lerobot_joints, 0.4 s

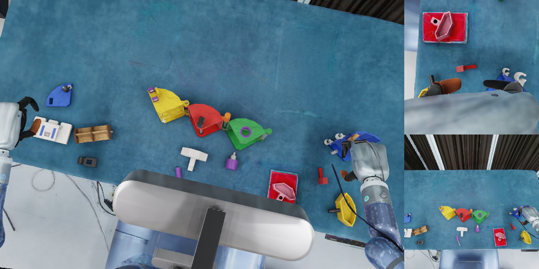R joints 30 -50 22 -107 -34 31 -37, 399 -346 142, -11 22 -97, 99 11 -9, 33, tips 2 100 113, -8 128 135, -13 79 74, -29 85 66, -47 88 59. L joints 0 -58 -11 -105 76 80 7, 332 440 224, 46 -38 -80, 89 23 40, 18, tips -3 103 109, 14 123 133, 23 76 92, 36 81 76, 55 87 71. Camera 216 -5 1103, 18 4 -98, 23 -97 0
{"right_j1.pos": 29.7, "right_j2.pos": -49.5, "right_j3.pos": 21.8, "right_j4.pos": -107.2, "right_j5.pos": -33.6, "right_j6.pos": 31.2, "right_j7.pos": -37.1, "right_grip.pos": 32, "right_thumb_x.pos": 2.4, "right_thumb_y.pos": 100.0, "right_thumb_z.pos": 113.0, "right_index_x.pos": -8.4, "right_index_y.pos": 128.4, "right_index_z.pos": 135.3, "right_middle_x.pos": -12.9, "right_middle_y.pos": 78.7, "right_middle_z.pos": 73.8, "right_ring_x.pos": -28.9, "right_ring_y.pos": 84.6, "right_ring_z.pos": 65.7, "right_little_x.pos": -46.6, "right_little_y.pos": 87.7, "right_little_z.pos": 58.9, "left_j1.pos": -0.3, "left_j2.pos": -58.5, "left_j3.pos": -10.8, "left_j4.pos": -105.3, "left_j5.pos": 76.1, "left_j6.pos": 80.3, "left_j7.pos": 7.5, "left_grip.pos": 17, "left_thumb_x.pos": -2.8, "left_thumb_y.pos": 103.5, "left_thumb_z.pos": 109.2, "left_index_x.pos": 14.4, "left_index_y.pos": 123.0, "left_index_z.pos": 133.0, "left_middle_x.pos": 22.8, "left_middle_y.pos": 76.0, "left_middle_z.pos": 91.5, "left_ring_x.pos": 36.4, "left_ring_y.pos": 81.4, "left_ring_z.pos": 75.5, "left_little_x.pos": 54.8, "left_little_y.pos": 87.2, "left_little_z.pos": 71.4}

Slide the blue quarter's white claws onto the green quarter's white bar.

{"right_j1.pos": 39.5, "right_j2.pos": -43.4, "right_j3.pos": 19.4, "right_j4.pos": -106.5, "right_j5.pos": -13.7, "right_j6.pos": 29.9, "right_j7.pos": -33.3, "right_grip.pos": 40, "right_thumb_x.pos": 2.5, "right_thumb_y.pos": 100.3, "right_thumb_z.pos": 112.2, "right_index_x.pos": -8.4, "right_index_y.pos": 128.1, "right_index_z.pos": 135.2, "right_middle_x.pos": -12.9, "right_middle_y.pos": 78.7, "right_middle_z.pos": 73.8, "right_ring_x.pos": -28.9, "right_ring_y.pos": 84.6, "right_ring_z.pos": 65.7, "right_little_x.pos": -46.6, "right_little_y.pos": 87.7, "right_little_z.pos": 58.8, "left_j1.pos": -0.3, "left_j2.pos": -58.5, "left_j3.pos": -10.8, "left_j4.pos": -105.3, "left_j5.pos": 76.1, "left_j6.pos": 80.3, "left_j7.pos": 7.5, "left_grip.pos": 23, "left_thumb_x.pos": -2.8, "left_thumb_y.pos": 103.5, "left_thumb_z.pos": 109.1, "left_index_x.pos": 14.4, "left_index_y.pos": 122.8, "left_index_z.pos": 132.9, "left_middle_x.pos": 22.8, "left_middle_y.pos": 76.0, "left_middle_z.pos": 91.5, "left_ring_x.pos": 36.4, "left_ring_y.pos": 81.4, "left_ring_z.pos": 75.5, "left_little_x.pos": 54.8, "left_little_y.pos": 87.2, "left_little_z.pos": 71.4}
